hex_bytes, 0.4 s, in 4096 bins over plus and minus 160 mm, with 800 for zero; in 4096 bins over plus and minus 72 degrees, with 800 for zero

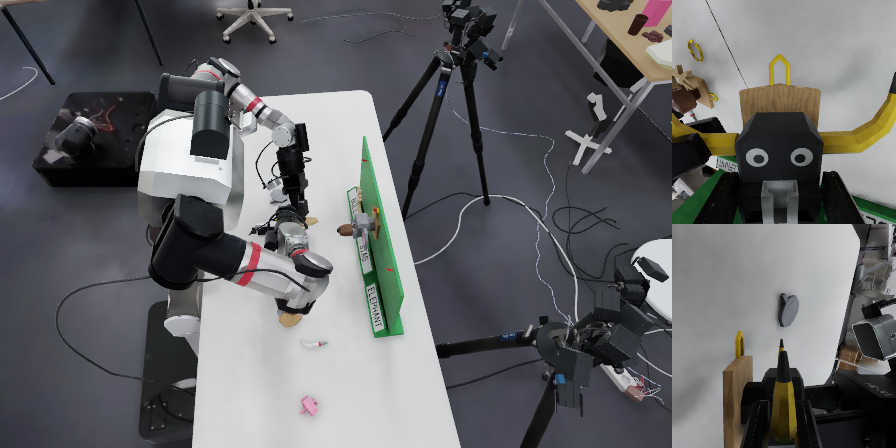R -165 1153 832, -12 58 81, -15 -82 56, 16. L -133 1158 895, 13 81 -57, 22 53 82, 56. Camera 1285, 0 82 57, 100 0 0

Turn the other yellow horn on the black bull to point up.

7EB7FB83A800800800FFF7FE7F18028067FF802D36
